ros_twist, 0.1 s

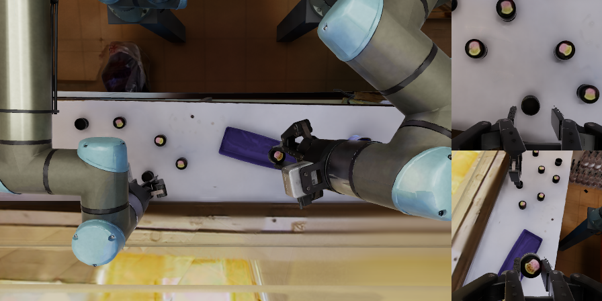R -395 -93 237, -11 40 -91, 97 22 -2, 29. L -505 211 54, 0 -1 -100, 17 -99 0, 48. Camera -253 1 848, -21 1 -98, 0 -100 -1

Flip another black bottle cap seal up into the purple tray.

right_twist: {linear: {x: -0.235, y: -0.129, z: -0.568}, angular: {x: -1.30, y: -0.31, z: -0.07}}
right_gripper: {position: 0.000}
left_twist: {linear: {x: 0.000, y: 0.000, z: 0.000}, angular: {x: 0.00, y: 0.00, z: 0.00}}
left_gripper: {position: 0.048}
